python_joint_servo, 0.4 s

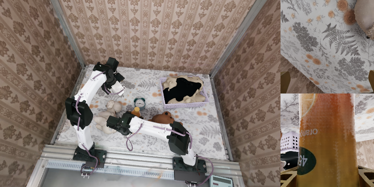R joints 74 118 102 -73 48 -85, 228 43 164, 71 -20 -68, 33 94 7, 51. L joints -14 110 108 -71 0 114, 417 200 194, 27 -7 -96, -74 62 -26, 97. Camera -115 -4 962, 54 3 -84, 9 -100 1
right.servo_j([1.298, 2.052, 1.774, -1.277, 0.843, -1.476])
right.gripper.move(0.051)
left.servo_j([-0.242, 1.911, 1.891, -1.241, -0.001, 1.992])
left.gripper.move(0.097)

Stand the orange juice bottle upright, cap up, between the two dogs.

right.servo_j([1.277, 2.094, 1.667, -1.118, 1.031, -1.600])
right.gripper.move(0.011)
left.gripper.move(0.098)
